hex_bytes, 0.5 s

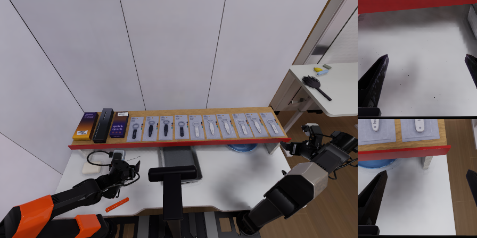R 487 617 376, 4 65 76, 100 0 -5, 92. L -238 701 333, 5 58 81, 100 0 -6, 92. Camera 840, -1 77 64, 100 1 0

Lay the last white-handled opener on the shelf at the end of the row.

8028008057FD8047FF010800800800800800800011
